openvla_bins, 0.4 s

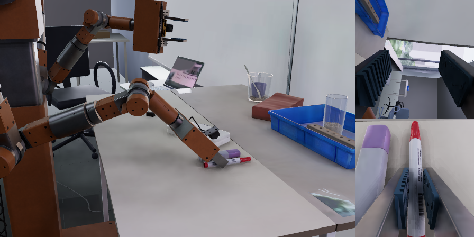R 109 107 927, 68 60 41, 29 30 -91, 13. L 13 -264 1076, 88 20 -42, 9 -96 -27, 50. Camera 401, 0 -95 -30

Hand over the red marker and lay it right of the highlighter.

127 126 127 129 129 129 27 128 128 128 128 128 128 145
